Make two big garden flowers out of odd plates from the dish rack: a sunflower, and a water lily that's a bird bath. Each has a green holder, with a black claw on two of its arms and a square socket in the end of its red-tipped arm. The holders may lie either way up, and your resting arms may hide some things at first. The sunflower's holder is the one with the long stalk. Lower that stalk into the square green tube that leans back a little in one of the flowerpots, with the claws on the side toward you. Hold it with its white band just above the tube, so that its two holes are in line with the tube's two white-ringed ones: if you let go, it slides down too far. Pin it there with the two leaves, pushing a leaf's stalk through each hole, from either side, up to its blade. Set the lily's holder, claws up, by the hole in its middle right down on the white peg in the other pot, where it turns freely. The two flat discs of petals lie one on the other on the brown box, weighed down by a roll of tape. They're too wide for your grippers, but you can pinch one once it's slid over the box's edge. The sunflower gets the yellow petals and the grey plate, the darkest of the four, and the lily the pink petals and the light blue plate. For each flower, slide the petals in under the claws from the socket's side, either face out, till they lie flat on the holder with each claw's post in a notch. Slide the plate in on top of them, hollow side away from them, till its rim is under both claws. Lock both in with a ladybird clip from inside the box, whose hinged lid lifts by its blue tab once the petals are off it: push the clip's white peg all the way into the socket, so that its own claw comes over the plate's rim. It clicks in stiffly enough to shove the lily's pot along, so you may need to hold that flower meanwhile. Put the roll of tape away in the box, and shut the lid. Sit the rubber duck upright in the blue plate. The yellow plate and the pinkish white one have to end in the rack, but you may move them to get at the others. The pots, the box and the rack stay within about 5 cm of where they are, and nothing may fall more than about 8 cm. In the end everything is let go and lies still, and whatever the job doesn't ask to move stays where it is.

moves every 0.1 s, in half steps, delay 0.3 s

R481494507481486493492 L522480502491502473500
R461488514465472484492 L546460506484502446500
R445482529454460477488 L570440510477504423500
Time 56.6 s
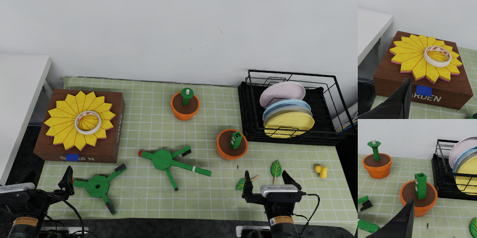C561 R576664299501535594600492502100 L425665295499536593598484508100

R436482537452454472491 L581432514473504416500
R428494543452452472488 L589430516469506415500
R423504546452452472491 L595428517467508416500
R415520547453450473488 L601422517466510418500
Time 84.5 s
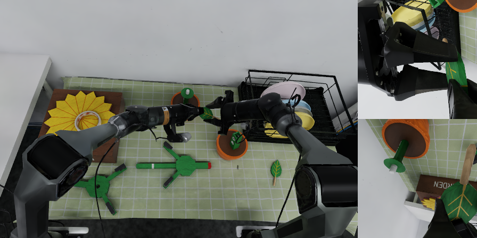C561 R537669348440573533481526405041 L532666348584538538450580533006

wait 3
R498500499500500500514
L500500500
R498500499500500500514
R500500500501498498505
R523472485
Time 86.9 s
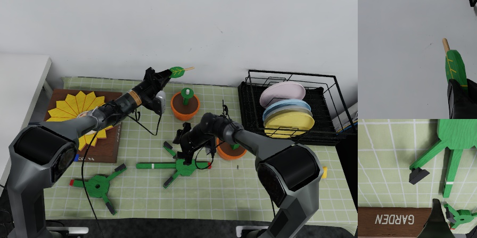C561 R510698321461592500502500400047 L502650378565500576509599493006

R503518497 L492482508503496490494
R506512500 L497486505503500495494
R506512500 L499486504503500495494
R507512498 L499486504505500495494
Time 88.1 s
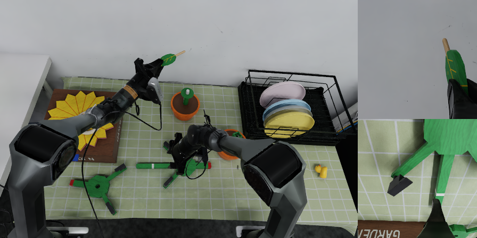C561 R508704317466594499504501400047 L497646382559493580523597492006

R485560500
R481576501499502502500
R475576500
R475562501
R474552503
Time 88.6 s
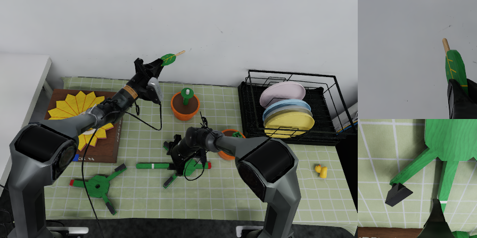C561 R507712317467594499504500400047 L497646382559493580523597492006

R478532506
R479518509
R483504508
R487498509
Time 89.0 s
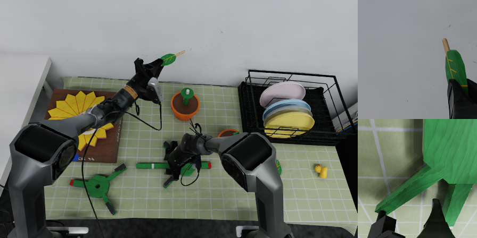C561 R505723316467594498503500400047 L497646382559493580523597492006

R490498508
R490498506
R490498506
R490498506
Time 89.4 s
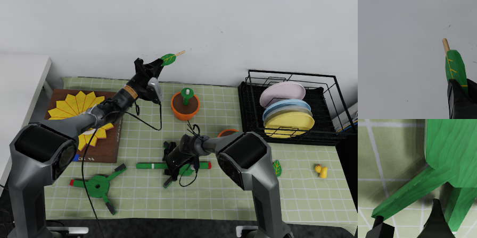C561 R504724316466594499504500400047 L497646382559493580523597492006

R493498504
R495498503
hold
hold
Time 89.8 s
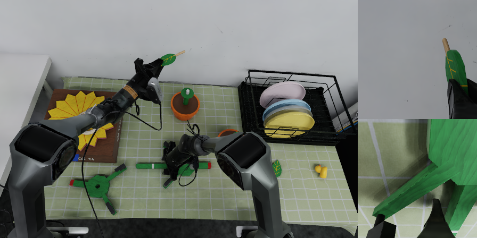C561 R503724317466594499503500400047 L497646382559493580523597492006

R499498502500502500460
R500498500500502500460
R500498500500502500475
R500500500500500500492
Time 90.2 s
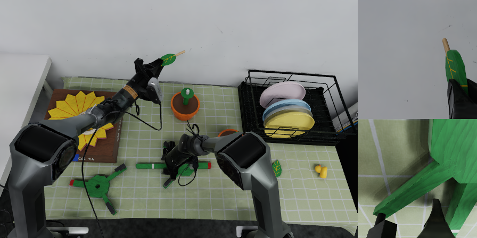C561 R503724317466594499503500400032 L497646382559493580523597492006

R500500500500500500491
R500498500500500500491
hold
hold
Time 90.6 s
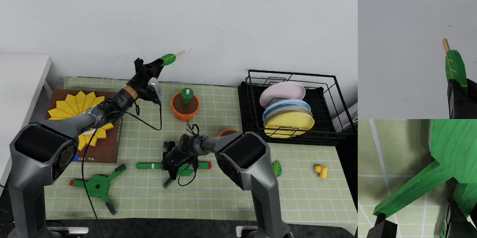C561 R503724317466594499503500400016 L497646382559493580523597492006

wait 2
R500452500
R502404501
R518382495508486492490
R536382491517470484490
R556404490525454476490
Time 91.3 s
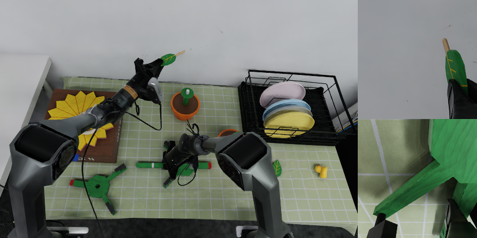C561 R503718318466594500501501400016 L497646382559493580523597492006

R572422488529446469490
R587432501537442462490
R597432516544442458490
R603430548554446463490
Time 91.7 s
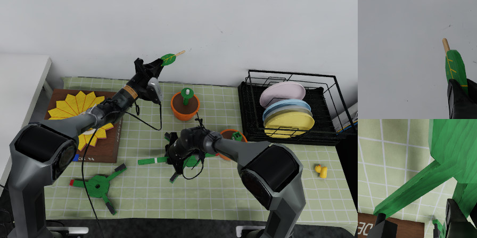C561 R509700318474596507523513403016 L497646382559493580523597492006

R604428574561448467490
R597432586561454473490
R589432592560456477490
R584432589560456479490 L521526468492502500494
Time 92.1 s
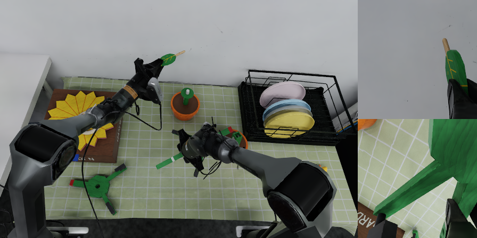C561 R524689323488596526554528421016 L497646382559493580523597492006

R582430586559454481490 L542552435484504498494
R580430573558450478490 L558574408478506498494
R576428564556448476490 L570574395478508498494
R551420549558446478490 L568570394478508496494
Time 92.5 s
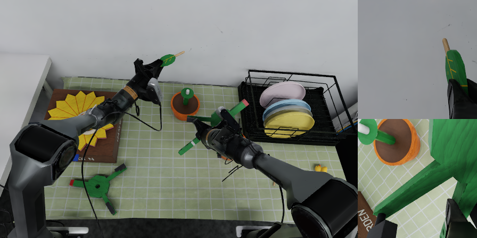C561 R539680338489584553573543447016 L498650379558495581523597489006

R531412539561442481490 L563566397478506496494
R541418524556444469490 L561566398478506496494
R561428510549446455490 L561570398476506496494
R566432499544444444490 L561574396476506496494
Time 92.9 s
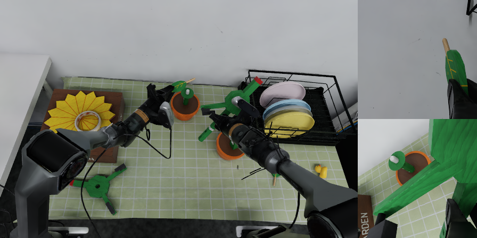C561 R550669347479567572587546482016 L510663362562505578524594475006

R560434491541440441490 L561582396474506497494
R546454477529442446490 L559584396474506497494
R537474469520448449490 L559584396474506495494
R523496475513466466490 L559584396474506495494
